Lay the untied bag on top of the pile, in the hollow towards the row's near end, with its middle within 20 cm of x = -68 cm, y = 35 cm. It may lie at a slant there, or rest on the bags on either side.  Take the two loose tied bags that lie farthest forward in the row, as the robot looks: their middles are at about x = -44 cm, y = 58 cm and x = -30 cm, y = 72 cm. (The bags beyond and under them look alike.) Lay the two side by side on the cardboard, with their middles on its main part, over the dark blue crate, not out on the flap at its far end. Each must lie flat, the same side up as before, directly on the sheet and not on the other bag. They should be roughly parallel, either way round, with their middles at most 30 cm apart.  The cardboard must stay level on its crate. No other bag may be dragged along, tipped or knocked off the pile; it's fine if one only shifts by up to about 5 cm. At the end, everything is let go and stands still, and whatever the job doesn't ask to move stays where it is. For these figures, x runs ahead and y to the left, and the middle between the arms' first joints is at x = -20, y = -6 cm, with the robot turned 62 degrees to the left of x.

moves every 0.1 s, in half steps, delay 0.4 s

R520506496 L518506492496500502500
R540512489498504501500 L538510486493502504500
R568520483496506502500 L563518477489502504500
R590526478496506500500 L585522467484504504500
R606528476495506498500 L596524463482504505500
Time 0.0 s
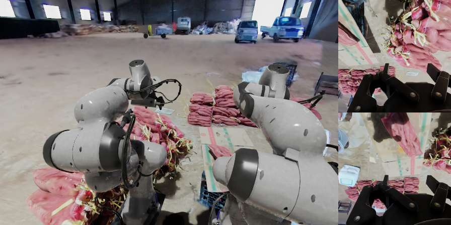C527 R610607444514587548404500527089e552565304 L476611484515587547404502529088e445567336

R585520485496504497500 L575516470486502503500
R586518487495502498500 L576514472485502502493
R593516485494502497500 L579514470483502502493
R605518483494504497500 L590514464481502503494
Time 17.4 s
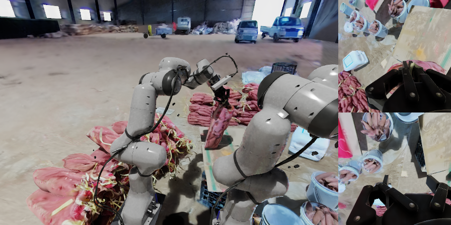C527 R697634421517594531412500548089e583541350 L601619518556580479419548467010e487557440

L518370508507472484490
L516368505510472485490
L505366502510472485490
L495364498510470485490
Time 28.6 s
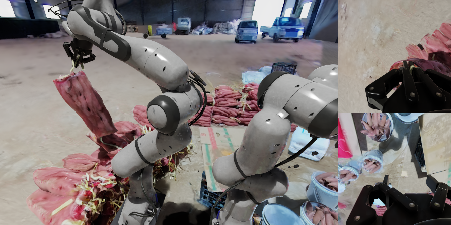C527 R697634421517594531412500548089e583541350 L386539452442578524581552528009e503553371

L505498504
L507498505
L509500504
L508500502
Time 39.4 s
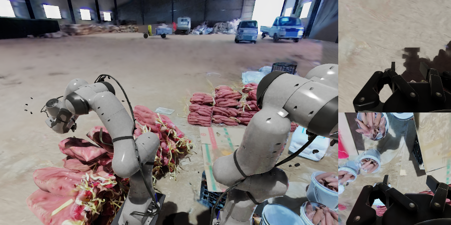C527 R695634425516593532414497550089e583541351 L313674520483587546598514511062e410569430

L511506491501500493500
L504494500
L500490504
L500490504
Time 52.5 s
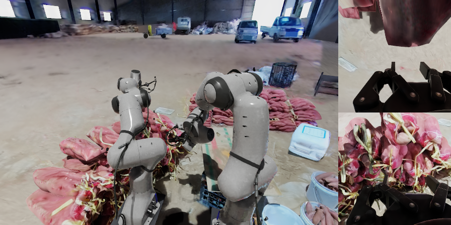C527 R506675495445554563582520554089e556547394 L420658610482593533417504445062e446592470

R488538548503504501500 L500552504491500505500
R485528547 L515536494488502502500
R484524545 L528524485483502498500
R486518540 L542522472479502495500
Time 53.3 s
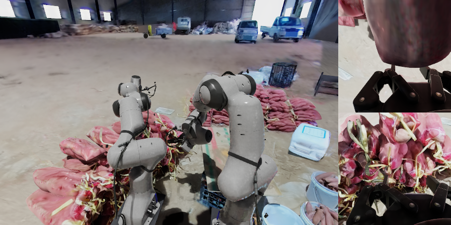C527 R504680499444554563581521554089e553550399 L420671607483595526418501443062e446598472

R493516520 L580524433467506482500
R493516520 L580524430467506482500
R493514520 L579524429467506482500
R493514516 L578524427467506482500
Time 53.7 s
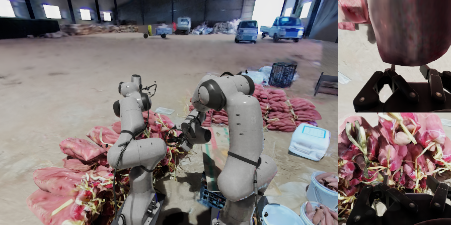C527 R504680501444553564581520555089e552551400 L423670603486597519418500442062e446598472

R494512510 L578524425466506480500
R496508505 L578524425466506480500
L577524423466506480500
L576524422466506480500
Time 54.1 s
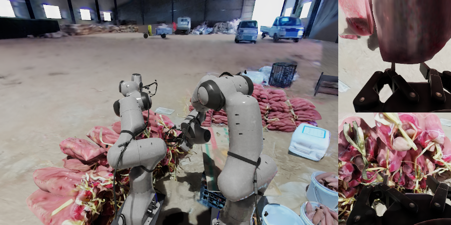C527 R503681503445553564582521553089e552552401 L427670599490599513418499443062e447597472

R499494498 L573524421468506479500
R501494497 L574522418466506480500
R501494497 L573522414466508480500
R501494497 L573520409466508480500
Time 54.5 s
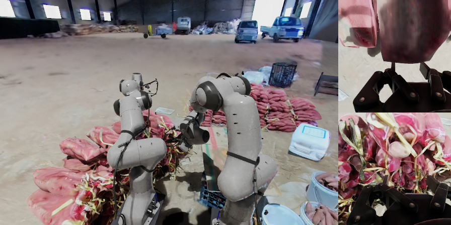C527 R503682504445553564582520553089e551553403 L432670594495600505418499443062e447596471

R501494497 L571518409466508480500
R501494497 L569518405466508480500
R501494497 L569516405464506481500
R501494497 L558516415470506482500
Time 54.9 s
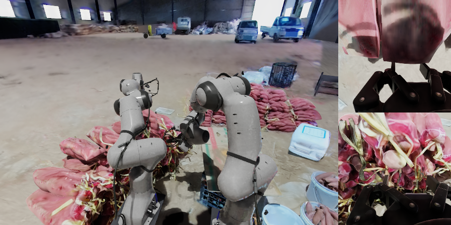C527 R503682504445553565582520553089e551553403 L437670588501600497418499443062e447595471

R501496497 L558516418470506482500
R501498497 L552516421471506484500
R502500495 L552516421471506484500
R502502495 L550518425472506486500
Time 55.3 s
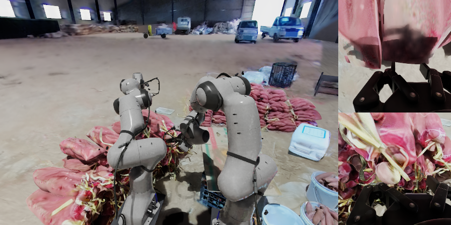C527 R502682504445553565582520553089e551553403 L442670582506599490418499443062e447593470

R502502495 L547518428474506487500
R502502495 L547518428474506487500
L547518428474506487500
L548518426472506486500
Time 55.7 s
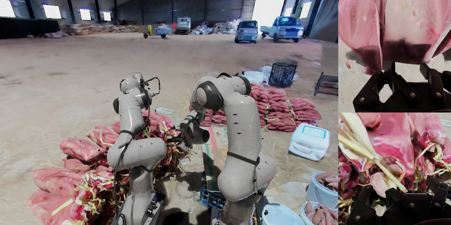C527 R502682504445553565582520553089e551553402 L444670579509599486417500444062e447593470

L547518428474506487500
L543518433475504488500e508490498
R499496503 L540518437475504488500
R497496504 L539518438476506490500
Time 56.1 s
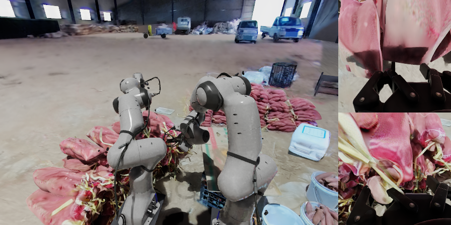C527 R503682503445553565582520553089e551553402 L446669577511598484417500444062e447592470

R497494506e491500496 L538518440477506492500
R497494506e491500496 L536518441478506494500
R497494506 L536518441478506494500
R497494506 L536518441478506494500
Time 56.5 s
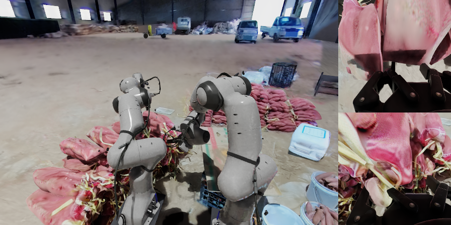C527 R503682503445554564582520553089e551553402 L446669576513598483418501443062e447591470

R497496506 L537518443478506494500
R497496506 L535518444478506494500
R498496505 L535518444478506494500
R498496505 L535518444478506494500
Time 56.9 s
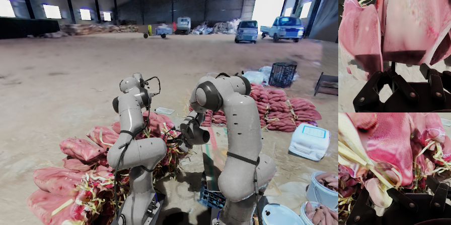C527 R503682503446554564582519554089e550553402 L446669576513598483418501443062e447591470

R498496505 L535518444478506494500
R500502496 L535518444478506494500
R503508485501504502500 L535518444478506494500
R486510471500510500500 L535518444478506494500
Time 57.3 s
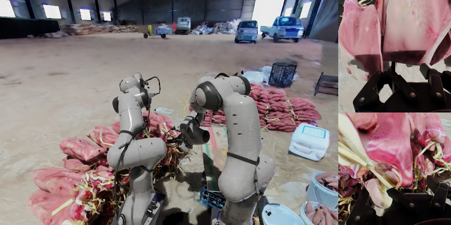C527 R503682503445553565582519554089e550553402 L446669576513598483418501443062e447591470

R472512461502516499500 L535518444478506494500
R453508453501518497500 L533518448481508495500
R442504450498514496500 L528516452482510496500
R458504457501512493500e329528377 L528516452482510496500
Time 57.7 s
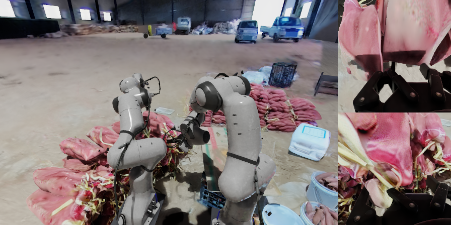C527 R503682502446553566583521551089e549553401 L446669576513598483418501443062e447591470

R470502466501510493500e277566333 L518514467487516498500
R480504477501510493500e269588321 L510510481491522500500
R488502486504510491500e279602323 L502506495495528503500
R489494497508508489500e302608331 L494504506498530505500
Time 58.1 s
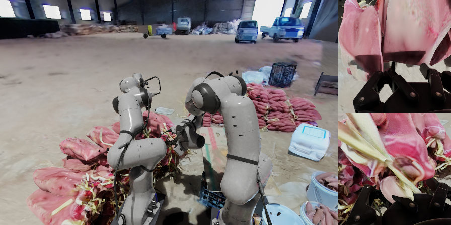C527 R496682498450552570587523544088e542553396 L447669576513598482417501444062e447591470

R489486506510506490500e339600353 L492504507498526505500
R492488507512502489500e381586388 L490514508499520507500
R507504508508502486500 L489522509499516507500
R527518512506504485500 L487528509499514507500
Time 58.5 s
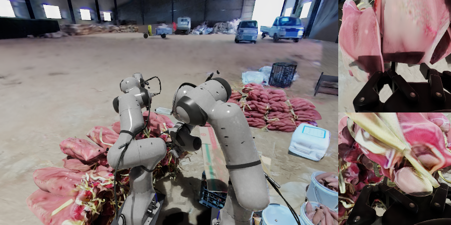C527 R494684493453554570588526539088e525558382 L447669576512598483413502450062e447591470

R538522515503506489500 L489532509499512507500
R538518515503506489500 L488538507499510507500
R534516511501504490500e471534489 L489544506498510508500
R530518509501504490500e471536484 L489550504498508508500
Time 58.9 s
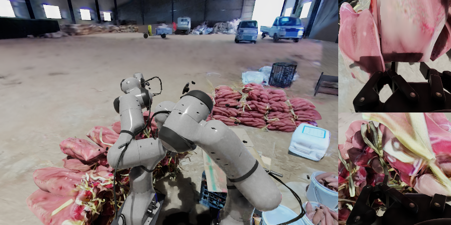C527 R488680493453552571588524541088e511566368 L447669577511598483410502456062e448592470

R524520503501502490500 L490548503498508508500
R515518498501500493500 L490542503498508508500
R507512496 L490540503497508506500
R503504496 L490538503497508506500
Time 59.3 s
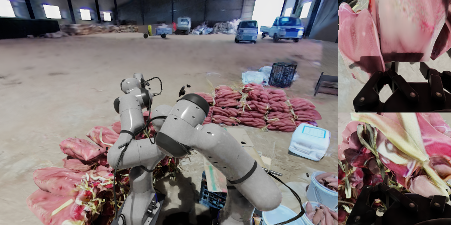C527 R490680494454551573589523539088e508569366 L446670577511598483410502456062e448593470

L490538503497506506500
R500494500 L490538503497506506500
R500494500 L490538503497506506500
R500496500 L490538503497506506500
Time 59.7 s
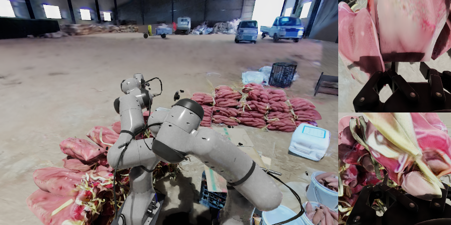C527 R492683494457553573590519539088e505572365 L446671577510598483410502457062e448593470

L490538503497506506500
L490538503497506506500
R500500496 L490538503497506506500
R500500496 L490538503497506506500
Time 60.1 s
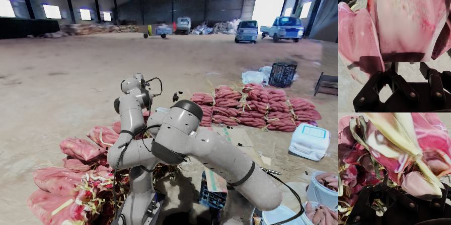C527 R492682495456552573590520539088e505573364 L446671577510598483410502457062e448593470

L490538503497506506500
L490538503497506506500
L490538503497506506500
L490538503497506506500
L490538503497506506500
L490538503497506506500
L490536503497506506500
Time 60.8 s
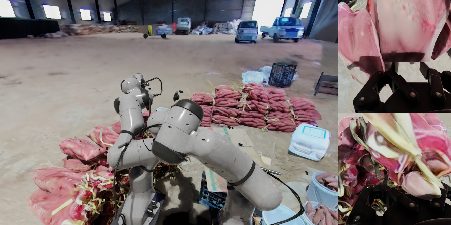C527 R492682494456552573590521539088e505572364 L446671577510598483410502457062e448593470

L490538503497506506500
R500502500500496500500 L487530509500506509500
R498500501501494502500 L485522518503506510500
R498500501500490504500 L481516524506506511500
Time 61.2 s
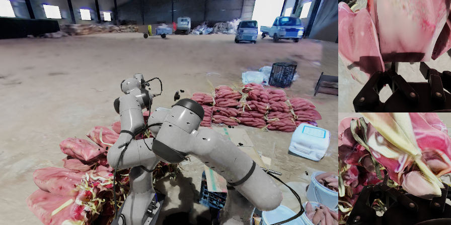C527 R492682494456552573590521539088e506572364 L446671577510598483410502457062e448593470

R500500500498488505500 L478510530509506511500
R503500501498490505500e501498511 L476508531509506511500
R503500501498490505500e502498512 L479514528508506510500
R501498502498490505500 L481520524505506509500
R501498502498492505500 L482524521505506509500
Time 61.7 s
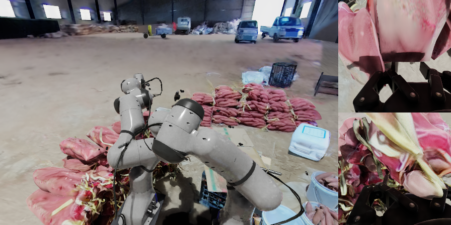C527 R491682494452551571587523543088e506572365 L446671578510598484410502457062e448593470

R502498504497492506500 L484528520505504509500
R501496502497492506500 L483532519502504508500
R503498501497494506500 L485532518502504508500
R504498503497496504500 L485528518505504509500
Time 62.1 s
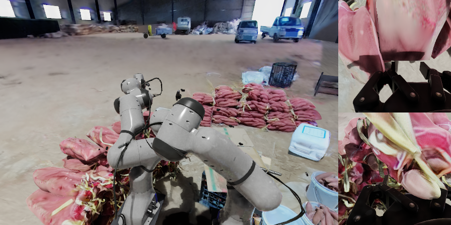C527 R491682493447550569584525548088e506571367 L446671578510598484409502458062e448593471

R504498503 L484522520505504509500
Re508492510 L484516520505504509500e509522509
L483514519505504509500
L483514519505504509500
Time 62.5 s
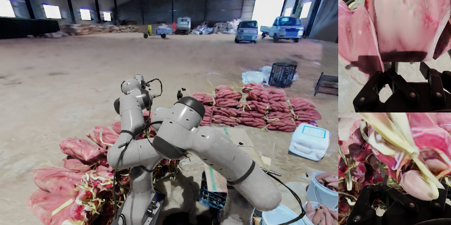C527 R491682494443548567582527550088e506571368 L446673578510598483409502458062e448594471

L483514519505504509500
L486514517504504507500
L492510514503504505500
L495506512
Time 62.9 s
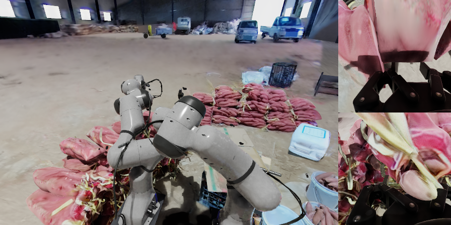C527 R491682494443549566582527551088e507570369 L445674578509598484409501458062e448594471

L496500509
L497498506
hold
hold
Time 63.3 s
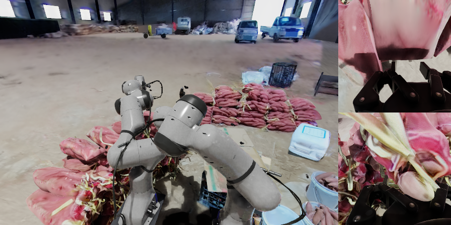C527 R491682494443549566582528550088e508570369 L444676579506599485409499459062e449595471

L500500496
L502500495
L503498494
L502498495
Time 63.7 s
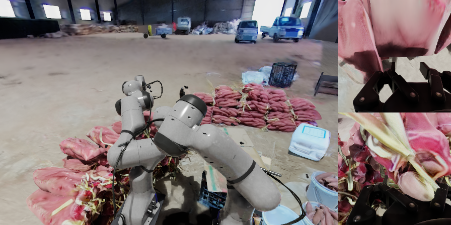C527 R491682494443549566582528550088e508570369 L444676581505599486409499460062e449597472

L502498495
L502498495
L502498495
L503498496
L503498496
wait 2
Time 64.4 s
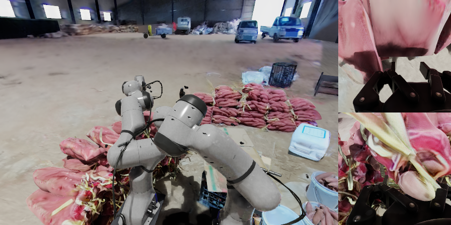C527 R491682494443549566582528550088e508570369 L444676581505599485409499460062e449597472

hold
R498492505 L506500490496500497500
R495482512 L509502484494500497500
R494470517501502502500 L515502473490500494500
R494458522 L520504471487500493500
R497448520503504505500e530466504 L526502465486500492500
R496444514502504508500e538458502 L532500462484500491500
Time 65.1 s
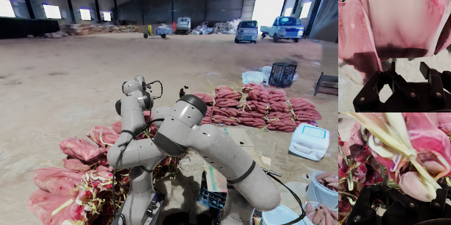C527 R490681494442549566581528551088e508570370 L444676579505599484408498460062e449597472

R494436510503502510500 L538492456482498487500
R492422511506502511500 L543484446476498486500
R494414515509498511500 L551472440472498483500
R495404516509496513500 L557460439471496481500
